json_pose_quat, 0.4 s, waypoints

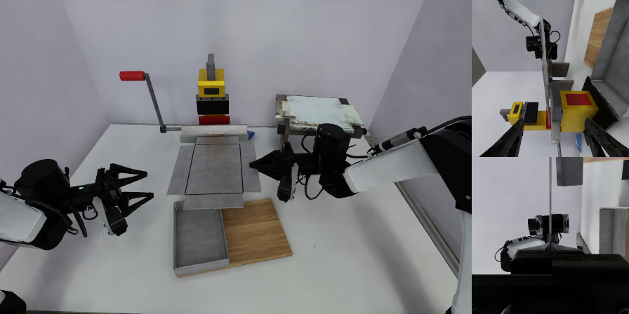R 338 -40 188, -5 100 -3, -7 -3 -100, 2. L 277 215 175, 31 -95 -2, -3 1 -100, 69. Camera -85 3 589, 75 0 -66, 1 -100 1
{"right": {"position": [0.338, -0.040, 0.188], "rotation": [0.697, -0.716, 0.007, 0.042], "gripper": 0.002}, "left": {"position": [0.277, 0.215, 0.175], "rotation": [0.099, -0.122, 0.704, -0.693], "gripper": 0.069}}

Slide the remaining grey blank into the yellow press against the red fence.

{"right": {"position": [0.343, -0.035, 0.179], "rotation": [0.703, -0.710, -0.022, 0.036], "gripper": 0.000}, "left": {"position": [0.295, 0.158, 0.173], "rotation": [0.097, -0.119, 0.704, -0.693], "gripper": 0.070}}
